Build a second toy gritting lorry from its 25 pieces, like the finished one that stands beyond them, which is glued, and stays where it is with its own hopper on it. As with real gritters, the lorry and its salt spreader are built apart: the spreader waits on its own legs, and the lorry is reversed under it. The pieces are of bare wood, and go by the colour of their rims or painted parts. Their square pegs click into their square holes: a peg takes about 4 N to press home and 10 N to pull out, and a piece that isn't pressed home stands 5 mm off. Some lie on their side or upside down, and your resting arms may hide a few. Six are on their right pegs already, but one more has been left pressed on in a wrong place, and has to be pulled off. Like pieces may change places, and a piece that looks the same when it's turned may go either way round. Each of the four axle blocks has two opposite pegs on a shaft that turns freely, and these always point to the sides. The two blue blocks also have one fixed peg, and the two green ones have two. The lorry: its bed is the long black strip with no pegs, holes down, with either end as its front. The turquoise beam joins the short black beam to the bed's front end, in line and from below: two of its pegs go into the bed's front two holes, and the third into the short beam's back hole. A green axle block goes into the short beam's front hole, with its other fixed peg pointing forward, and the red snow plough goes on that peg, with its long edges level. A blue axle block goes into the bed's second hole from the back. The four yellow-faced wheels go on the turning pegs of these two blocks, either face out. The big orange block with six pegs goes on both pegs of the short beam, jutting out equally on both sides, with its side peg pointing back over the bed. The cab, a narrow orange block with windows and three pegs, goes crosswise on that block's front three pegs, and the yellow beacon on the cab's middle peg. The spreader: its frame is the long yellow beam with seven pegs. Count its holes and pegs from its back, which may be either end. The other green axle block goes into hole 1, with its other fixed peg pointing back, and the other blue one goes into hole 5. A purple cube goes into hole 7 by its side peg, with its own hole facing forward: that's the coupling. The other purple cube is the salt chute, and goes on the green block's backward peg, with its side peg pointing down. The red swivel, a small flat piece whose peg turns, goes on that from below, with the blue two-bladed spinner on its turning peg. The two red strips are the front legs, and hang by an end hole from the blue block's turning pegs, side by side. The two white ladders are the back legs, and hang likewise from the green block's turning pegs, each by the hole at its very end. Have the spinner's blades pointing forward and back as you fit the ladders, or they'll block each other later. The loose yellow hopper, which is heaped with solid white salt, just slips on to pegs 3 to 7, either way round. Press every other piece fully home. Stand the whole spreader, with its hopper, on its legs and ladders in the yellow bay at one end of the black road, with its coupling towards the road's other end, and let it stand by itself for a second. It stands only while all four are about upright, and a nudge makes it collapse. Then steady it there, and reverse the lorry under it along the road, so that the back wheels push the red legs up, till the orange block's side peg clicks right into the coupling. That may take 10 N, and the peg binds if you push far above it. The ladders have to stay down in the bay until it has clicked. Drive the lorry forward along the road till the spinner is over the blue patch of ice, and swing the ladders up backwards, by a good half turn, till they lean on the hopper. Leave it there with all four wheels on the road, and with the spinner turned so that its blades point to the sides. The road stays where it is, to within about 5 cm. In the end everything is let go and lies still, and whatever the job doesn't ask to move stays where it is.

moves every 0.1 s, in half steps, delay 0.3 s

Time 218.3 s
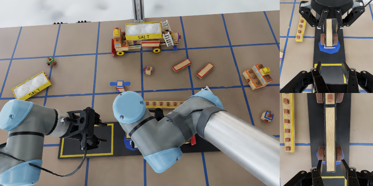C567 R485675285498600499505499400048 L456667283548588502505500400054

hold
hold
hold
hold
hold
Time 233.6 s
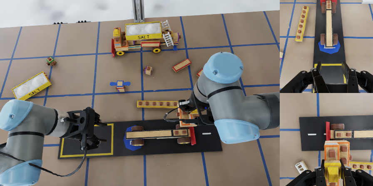C567 R539666302500600499400500495032 L456667283548588502505500400054

R490504473
R495502487
R497500493
hold
hold
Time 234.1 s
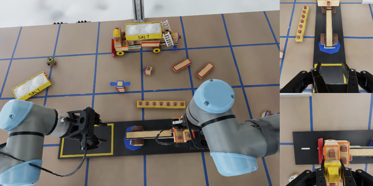C567 R533668288500600499400500495032 L456667283548588502505500400054

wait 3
R501500502
R501502502
R500504502
R500506502
R500506502
R500508502
R500508500
R500508500
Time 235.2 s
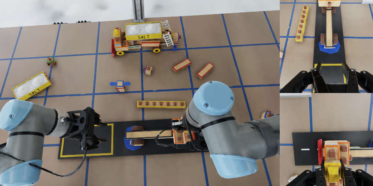C567 R533669288500600500400500495032 L456667283548588502505500400054

R500508498
R500510498
R500508498
R500506498
R500504498
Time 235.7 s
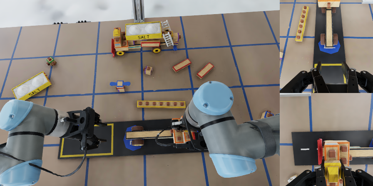C567 R533670288500600500400500495032 L456667283548588502505500400054

R500504498
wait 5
R500502500
R500504500
R500504500
R500506500
R500506500
R500506500
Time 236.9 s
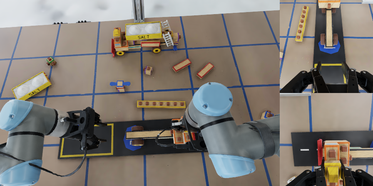C567 R533671288500600500400500495032 L456667283548588502505500400054

R500506500
R500506500
R500506500
R500508500
R500508500
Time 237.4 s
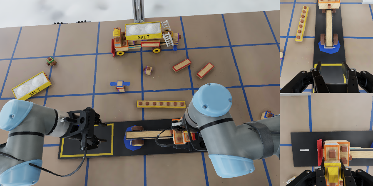C567 R533671288500600500400500495032 L456667283548588502505500400054

R500508500
R500506500
hold
hold
hold
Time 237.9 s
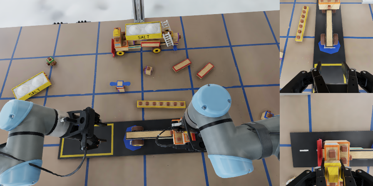C567 R533673288500600500400500495032 L456667283548588502505500400054

hold
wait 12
R500502498500502500518
R500502498500502500518
R500498498500502500518
R500494498500502500518
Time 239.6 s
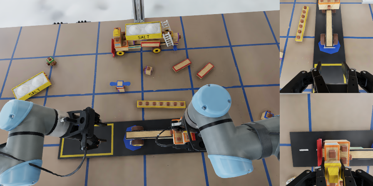C567 R533673288499600500400500495032 L456667283548588502505500400054

R500484498500500500516
R500474500
R500464502
R500456502
R500452502
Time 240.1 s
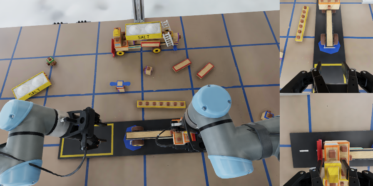C567 R533673287500600500400500496050 L456667283548588502505500400054

R500450502
R500450502
R500450502
R500456502500500500506
R500460502500500500506
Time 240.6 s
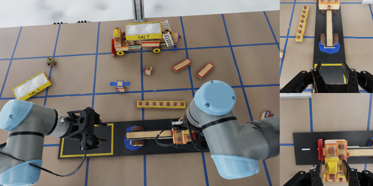C567 R533667287500600500400500495050 L456667283548588502505500400054

R500468502500500500506
R498474501500500500506
R498482501
R498488501
R500492502
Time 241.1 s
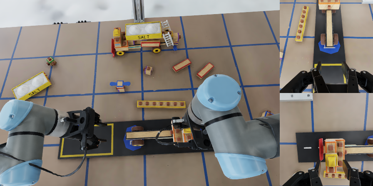C567 R533661288500600500400500495055 L456667283548588502505500400054

R500494502
R500496500
hold
hold
hold
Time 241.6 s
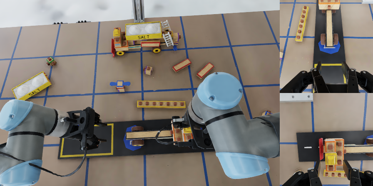C567 R533659288500600500400500495056 L456667283548588502505500400054

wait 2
R500500502500498500500
R498500510500490502500
R494500519499478504500
R490500533501462506500
R488500544500450508500
R485500554502438511500
R484500562503430513500
